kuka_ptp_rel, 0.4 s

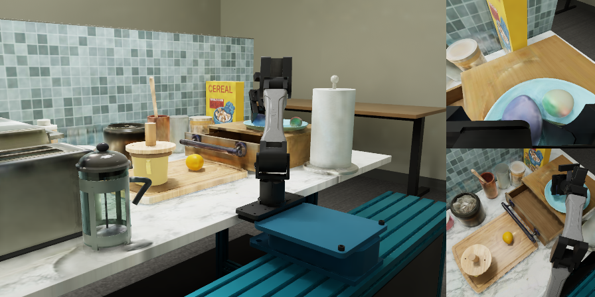R joints -54 141 136 -36 -24 -14, 415 -465 146, 73 -32 -60, -45 -89 -8, 65. Camera -583 774 347, 68 -70 -19, -72 -70 0

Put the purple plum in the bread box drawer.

PTP_REL {A1 0.09, A2 1.98, A3 10.87, A4 -9.09, A5 0.07, A6 0.05}
GRIP(59.1)
